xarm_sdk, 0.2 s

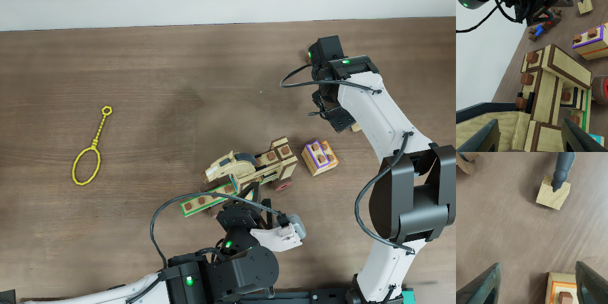R 408 -241 101, 15 -33 -93, -88 -47 2, 50. L 196 -34 212, 85 -39 -35, -50 -44 -74, 43. Camera 29 31 896, 35 -1 -94, -3 -100 0
right.set_servo_cartesian([408.3, -240.5, 101.5, 178.8, -21.1, -61.4])
right.set_gripper_position(456)
left.set_servo_cartesian([196.4, -34.1, 212.2, -115.2, -34.6, -99.5])
left.set_gripper_position(386)

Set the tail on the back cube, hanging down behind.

right.set_servo_cartesian([411.2, -262.2, 85.7, 177.8, -27.8, -69.3])
right.set_gripper_position(465)
left.set_servo_cartesian([196.4, -34.1, 212.3, -115.2, -34.6, -99.5])
